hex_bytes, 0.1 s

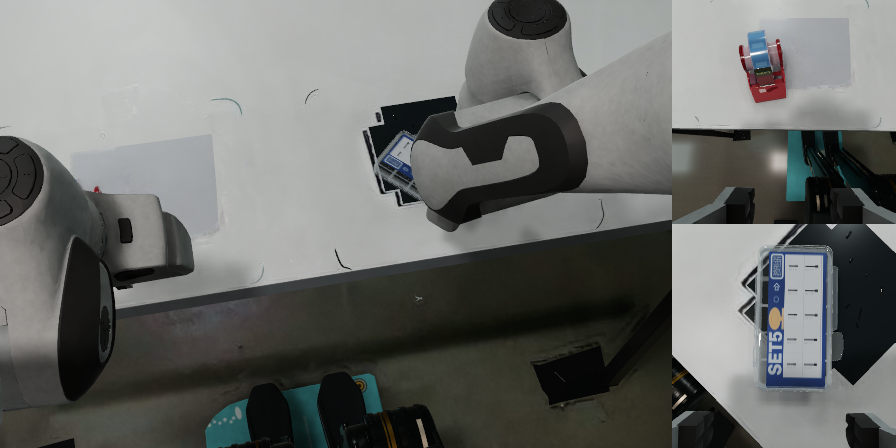R 169 836 519, 0 100 0, 58 0 81, 78. L -231 725 338, -4 98 20, 98 0 19, 41. Camera 905, 0 87 49, 100 0 0

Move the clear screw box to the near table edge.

7EA82585280080080000080080080080080080075F
